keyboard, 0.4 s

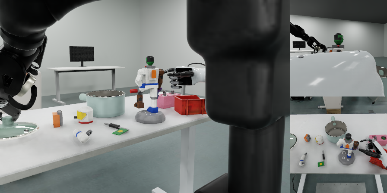R 81 74 910, -84 -34 -42, -45 0 90, 44, tips -68 127 182, -65 184 195, -65 125 142, -84 131 131, -103 137 119. L -414 191 668, 8 50 86, -100 0 9, 31, tips 38 112 195, 41 175 210, 45 124 155, 66 127 146, 87 134 139. Camera 254, 0 18 98, 100 0 0

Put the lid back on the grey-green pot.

R> z5 L> d18 r21 w20 i1 e3 l2 x31
